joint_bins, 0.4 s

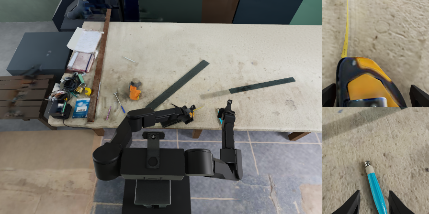R joints -5 40 -7 -95 -38 -10 59, 450 -474 119, 69 -14 -71, -21 -98 -1, 31. L joints 56 10 -92 52 60 0 -31, 457 -247 24, 26 -62 -74, -92 -39 0, 82. Camera -190 -35 1278, 50 1 -87, 2 -100 0

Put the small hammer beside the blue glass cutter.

128 128 128 128 128 128 128 82 132 123 131 141 129 136 120 218
